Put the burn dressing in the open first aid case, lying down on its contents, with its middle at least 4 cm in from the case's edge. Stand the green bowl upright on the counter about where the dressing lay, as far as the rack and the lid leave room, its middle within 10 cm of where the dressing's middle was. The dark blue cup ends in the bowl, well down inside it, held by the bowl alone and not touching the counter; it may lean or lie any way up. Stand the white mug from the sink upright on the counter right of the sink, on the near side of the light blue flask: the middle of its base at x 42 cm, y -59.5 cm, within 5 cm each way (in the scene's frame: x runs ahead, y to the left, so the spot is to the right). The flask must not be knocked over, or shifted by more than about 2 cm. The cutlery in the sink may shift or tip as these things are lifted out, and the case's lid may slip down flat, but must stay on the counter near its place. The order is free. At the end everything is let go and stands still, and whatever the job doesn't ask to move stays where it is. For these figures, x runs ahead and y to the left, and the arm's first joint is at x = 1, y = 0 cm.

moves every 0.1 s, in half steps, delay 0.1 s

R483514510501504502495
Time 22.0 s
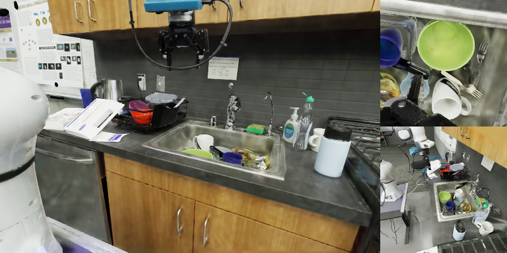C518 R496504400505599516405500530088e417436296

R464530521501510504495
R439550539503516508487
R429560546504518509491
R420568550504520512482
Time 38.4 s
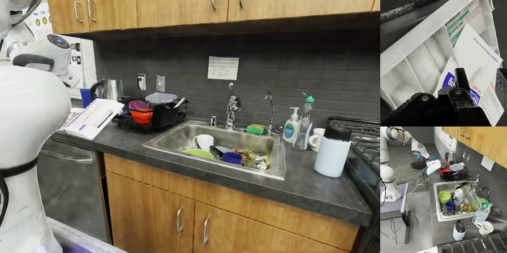C518 R339543468447574543443432546028e407442350

R630492441486506488500
R625500452489506488500
R623504449489506488506
R623502449487506489506
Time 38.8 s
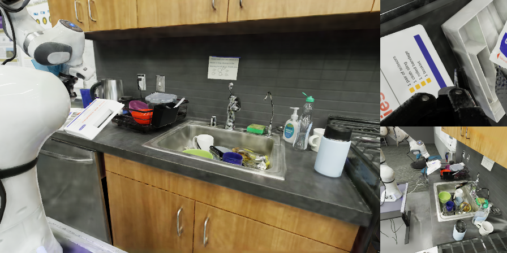C518 R365541457457582538440442555029e415435333

R624498450487506489506
R624498450489506488500
R623500449489508488500
R622500450487508489500
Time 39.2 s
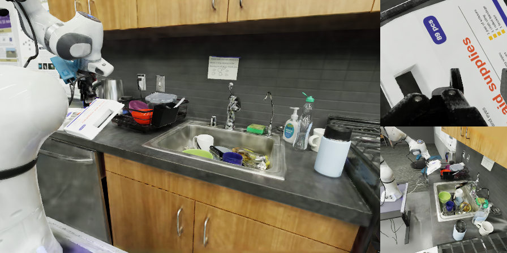C518 R392540447466588534439452562036e420434320

R624502453487506489500
R625502455489506488500
R625506455490506490506
R623506456490506490506
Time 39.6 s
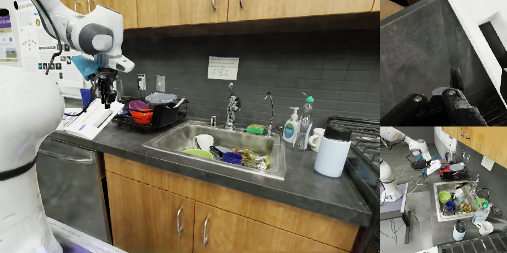C518 R418541438475592528439462569036e421434312

R625508462492506489500
R626512466492506489500
R626514469492506489500
R629516471492506489500
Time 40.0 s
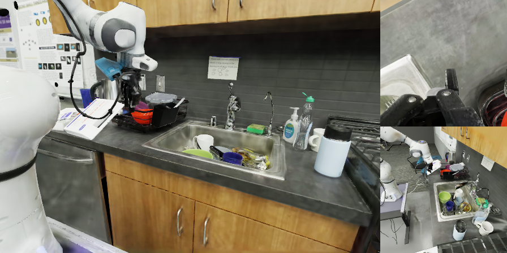C518 R445542430484596524440471575042e421434310

R627520475492506489500
R627522475493506490500
R628522480493506490500
R629522481495506489500
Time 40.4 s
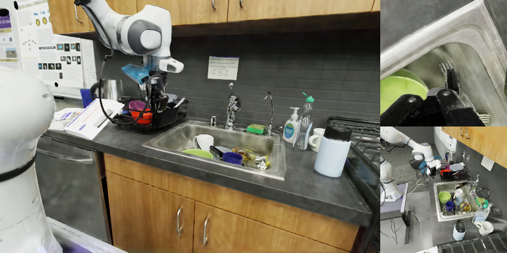C518 R472546424493598520443479579042e424434316

R628524482493506487500
R629526481493506487500
R629524481493506490500
R629524481493506490500
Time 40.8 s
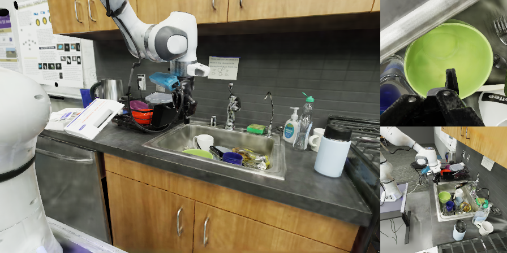C518 R496550421501599517445487582042e429434325

R629522481495506489500
R628524482495506489500
R625538479496504491500
R622548482495504493500
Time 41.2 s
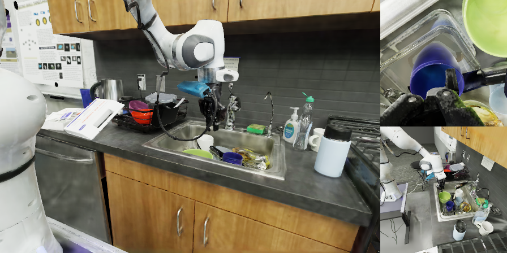C518 R526556415511599512449495586042e439439339

R600558485
R582558491498500497500
R553544494
R534534496
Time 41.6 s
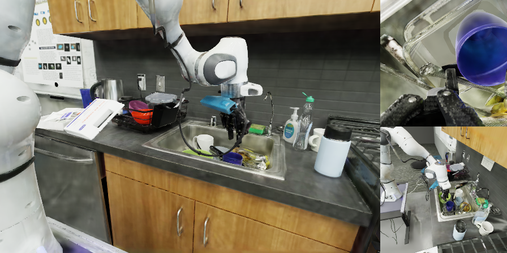C518 R546567412514599509450499587042e449446351

R512514499
R504504499
hold
hold
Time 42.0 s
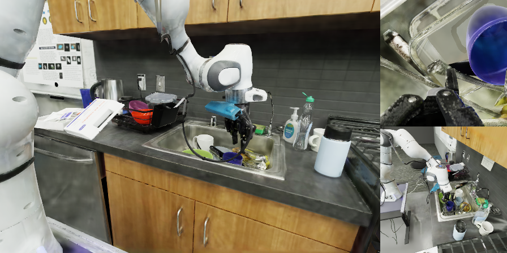C518 R549570411514599510450499587042e452449354

R502524503
R505550507
R509572509
R510574510
R510558510
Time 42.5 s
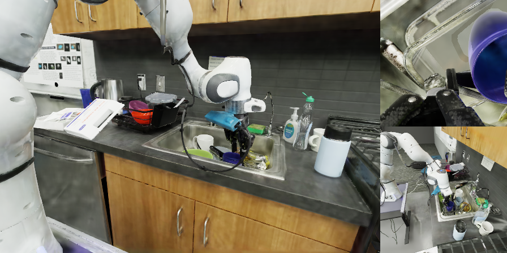C518 R550581412514599509450499587042e455453358

R509550509
R507540507
R506536505
R505520504503500500460
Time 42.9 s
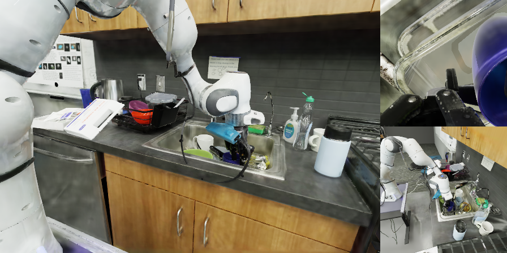C518 R551591414514599510450499587042e459459362

R504508502501500502460
R502498499500500500462
R498500501500500500472
R497500500500500500483
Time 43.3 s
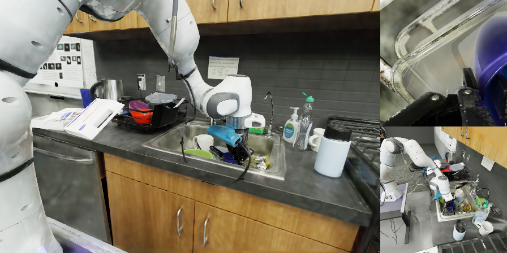C518 R552593414514598510450498587012e460460362

R499500498500500500493
R499500498500500500494
R499500498500500500494
R498472494500500500494
R497446492
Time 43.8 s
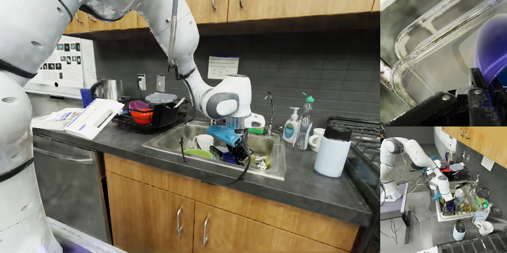C518 R551592414514598511450498587006e460459361

R493404483
R490388480
R480390482
R472404488
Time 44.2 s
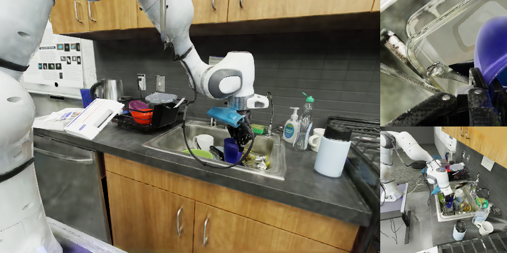C518 R551575412514598511450497587006e454451355

R446442504
R424466515
R395494528
R384502537
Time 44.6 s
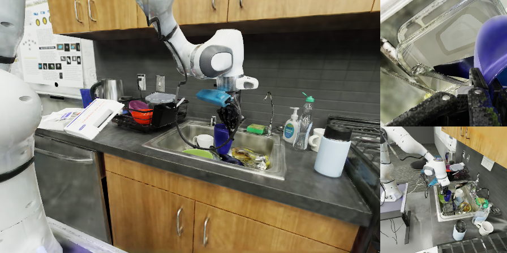C518 R538561414513599511450497587006e444443346

R391516534
R411524530
R446528517
R464524511
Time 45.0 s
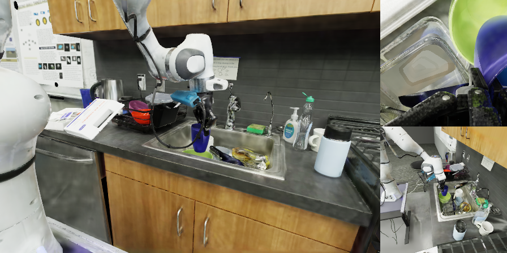C518 R517564421514599511450497587006e438439342

R487512502
R497504500
hold
hold
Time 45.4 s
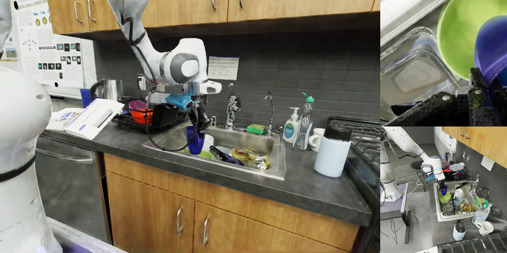C518 R513566422514598511450497587006e437440343

R503524500
R502546503
R502576506
R500586507
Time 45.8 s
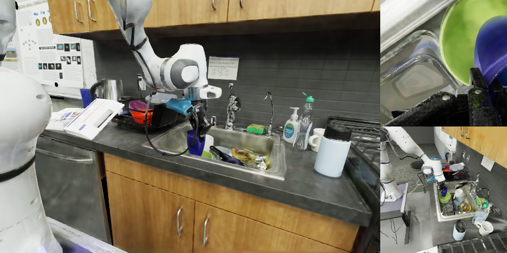C518 R514573422514599510451498587006e439441347

R502578506
R502564506
R500544507
R501536504
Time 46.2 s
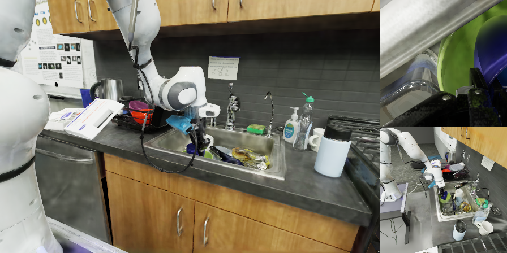C518 R514588423514598510450498587006e443447357

R501530502
R501528502
R500516503
R500504503
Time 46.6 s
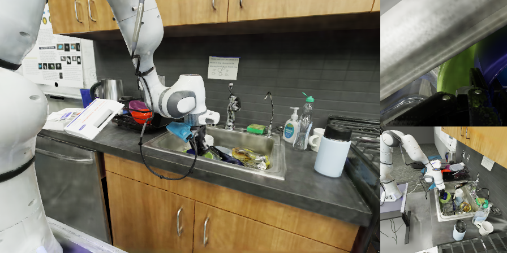C518 R514594423514598510450498587006e445450360

hold
hold
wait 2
R500500500500500500516
R500502500500500500516
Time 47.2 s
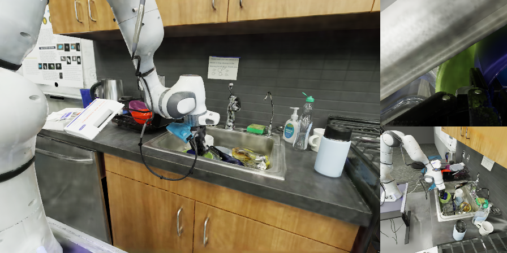C518 R514594423514598510450498587006e445451361

R500502500500500500515
R500500500500500500505
R496474498
R492448496
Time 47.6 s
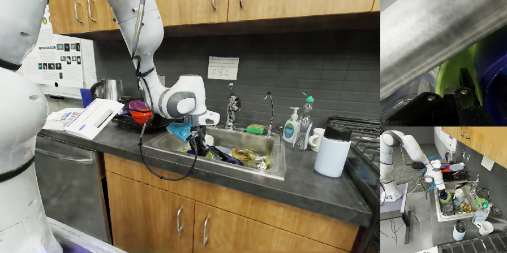C518 R514593423514598511450498587021e445450360

R493440490498494501500
R501454487498490504500
R520484486497480507500
R531498488499470508500
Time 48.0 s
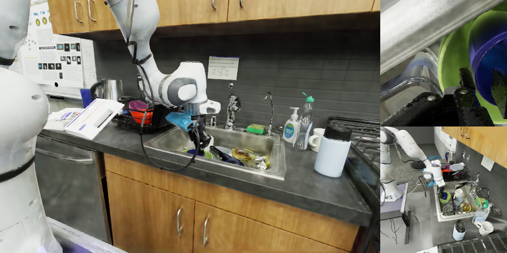C518 R514583421512599511445497583021e443445353

R537504490501466512500
R537508490501466512500
R528504495500474510500
R519504499500482507500
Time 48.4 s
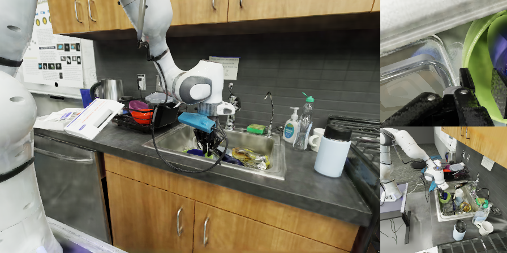C518 R521583418502599512427493568021e448447352

R507504503500492503500
R503504500
hold
hold
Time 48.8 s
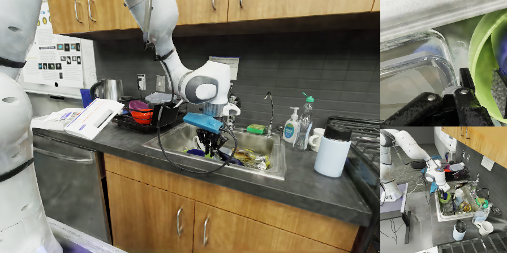C518 R522584418499599512424491564021e450448353

hold
R500520503
R501540504
R502554506
R504550509
R503536508
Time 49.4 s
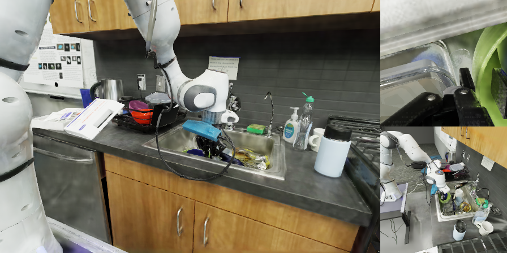C518 R522592419499599511424492564021e453451356

R502532506
R501518504503500500478
R502508503503500500479
R501498502501500502482
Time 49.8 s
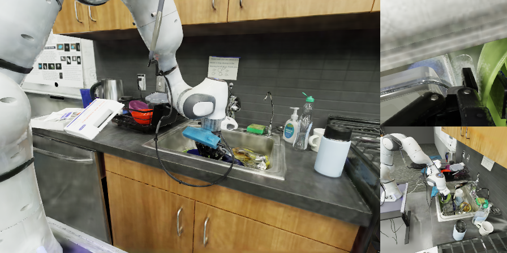C518 R522597420499599512424491564013e455454359

R500498500500500500492
R500500500500500500493
R500500500500500500493
R500500500500500500493
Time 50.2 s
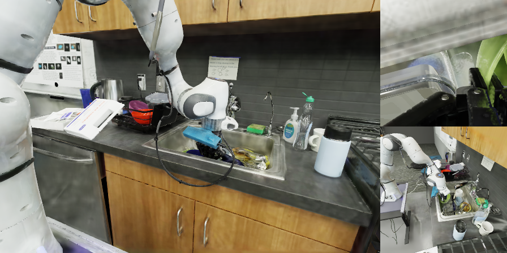C518 R522597420499599513424491564007e455454359

R500474500
R500446503
R500406503
R498390501
R500386500
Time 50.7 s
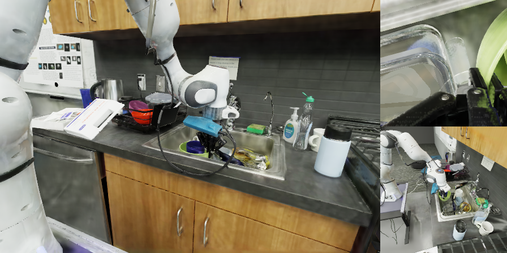C518 R523584421499599513424491564007e451449354

R500386500
R500392503
R497396502
R473426500
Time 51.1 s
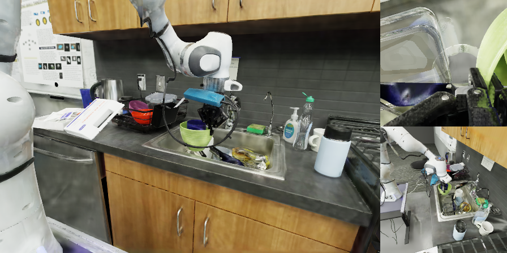C518 R523560422499599513424491564007e443441344

R450448496
R415480492
R396494488
R386502488
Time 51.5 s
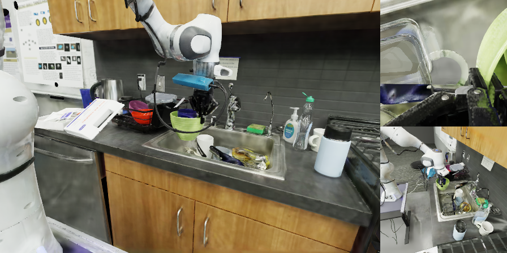C518 R510551421498599512424491564007e435437335

R387500490
R389498496
R386498503
R389500513
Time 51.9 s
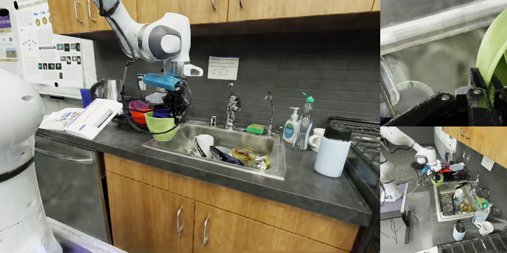C518 R489551419499599512424491564007e427434325

R390502518
R392504528
R393504532
R397502535
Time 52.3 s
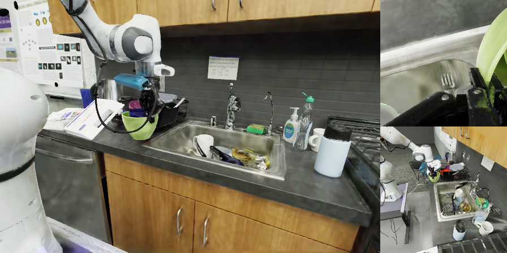C518 R465552423499599512424491564007e420433319

R401502534
R424506528
R442512522
R473520514
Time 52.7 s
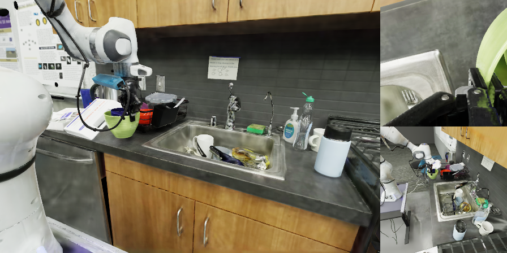C518 R443554430499599512423492564007e418434320

R484524509
R496524505
R498524504
R498512504
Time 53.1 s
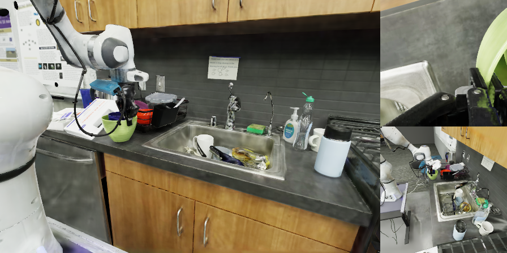C518 R440559431499599512424492564007e419434324

hold
hold
hold
R500500500498500501516
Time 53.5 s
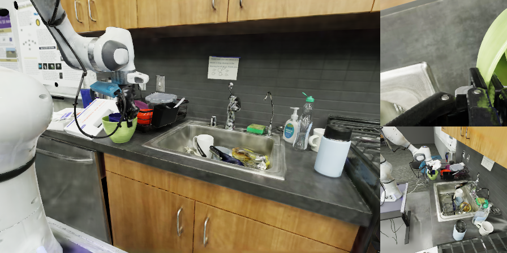C518 R440560431499599513424491564007e419434325

R500502500498500501516
R500500500500500500516
R500500500500500500506
R500474497
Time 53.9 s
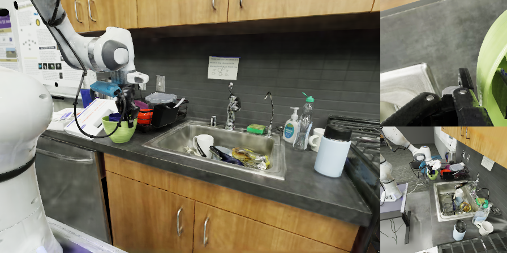C518 R440560431499599512424492564023e419434324

R500448493
R506422491500502500500
R510422490498504501500
R530450501498514504500
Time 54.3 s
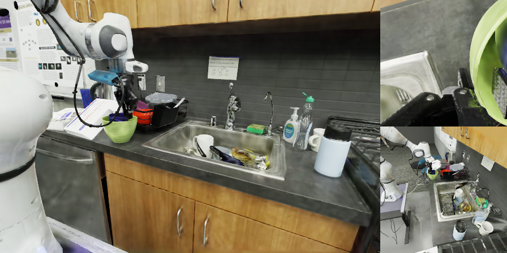C518 R440548430500599513424491565023e417434318

R547474511498524504500
R572500525495536503504
R585508533495546503500
R598510538493550505507
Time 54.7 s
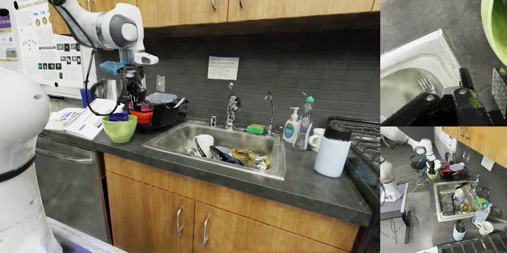C518 R451543433499599511441491580025e418434320

R602510535493552505500
R601508538492552503505
R600508539494552502500
R601510538495554503505
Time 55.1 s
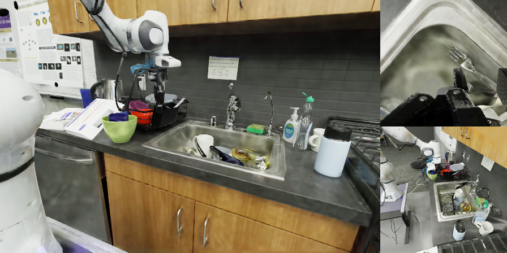C518 R472545441500600508477493597031e427436334

R602508535493552505500
R603508537493552505505
R602508540493554505500
R602520543493552505506
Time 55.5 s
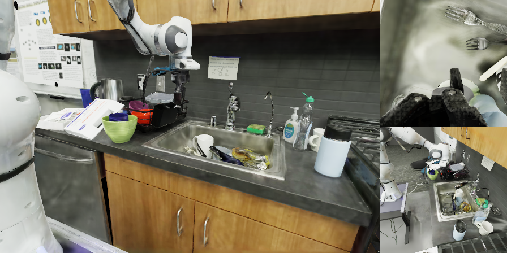C518 R491547447499600505513495599036e436440346

R601530548493548505500
R585558560497536502500
R571578565497524502500
R545584559498512501500
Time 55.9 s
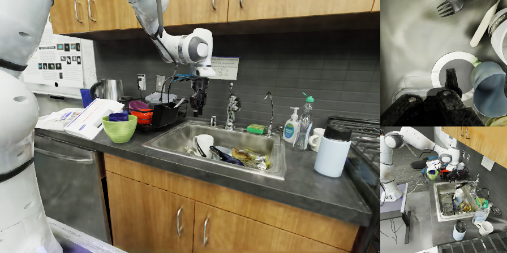C518 R512556459498600502548499588042e449454362

R536574553
R519548533
R515534524
R509514509
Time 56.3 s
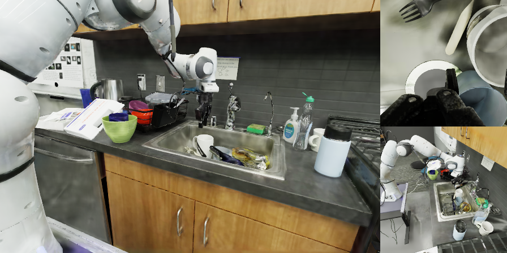C518 R518570468497600501551500586042e455466373

R505504504
hold
hold
hold
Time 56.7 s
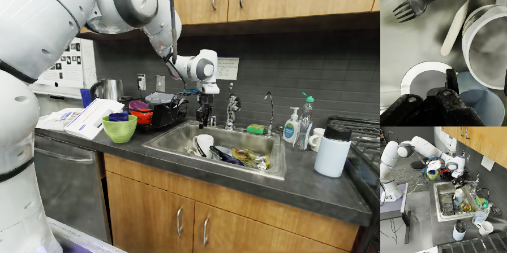C518 R519572469498600502551500586042e456468374

hold
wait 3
R498526501
R494550502
R492572503
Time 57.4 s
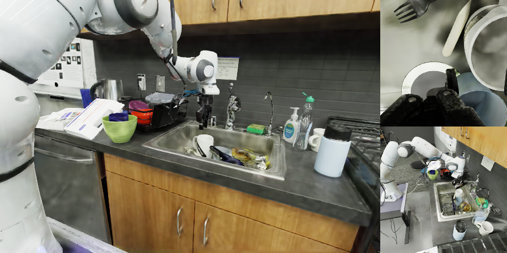C518 R519575469497600501551501586042e456469374

R492572503
R495558503
R500550503
R500538503
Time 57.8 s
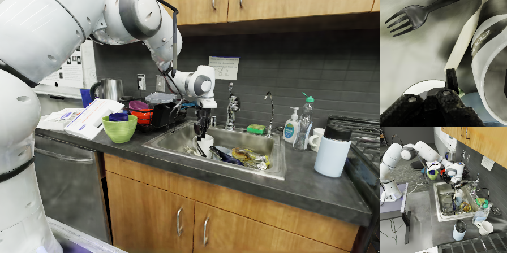C518 R517589469497600501551500586042e457474378

R500534503
R500518503501500502460
R501506502501500502460
R503496500500500500462
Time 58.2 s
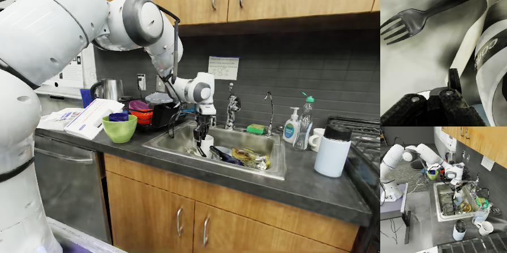C518 R517595469497600501551500586033e458477379

R500498500500500500472
R500500500500500500483
R500500500500500500492
R500500500500500500493
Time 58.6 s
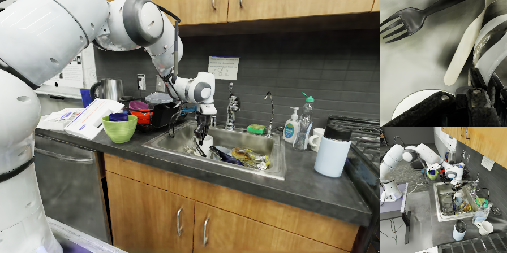C518 R517594469497600501551500586007e458477379

R500500500500500500493
R498474497500500500493
R496448491
R493404483
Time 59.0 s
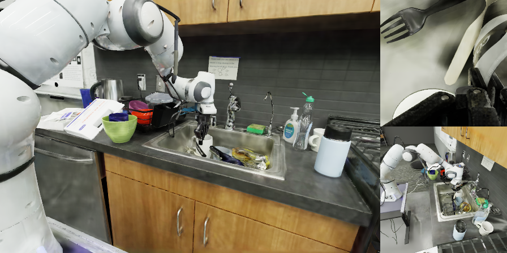C518 R517592469496600501551501586007e457476378

R494384477
R491378470
R488382467
R481400440
